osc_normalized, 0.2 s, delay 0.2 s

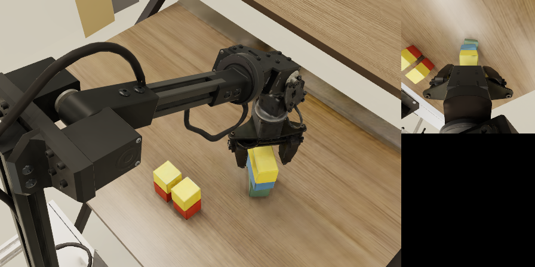R 321 -13 86, -1 -1 -100, 79 -62 -1, 49. Camera 24 -187 592, 42 42 -81, 71 -71 0

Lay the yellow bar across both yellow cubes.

[0.003, 0.000, -0.002, -0.015, -0.005, -0.001, 0.63]
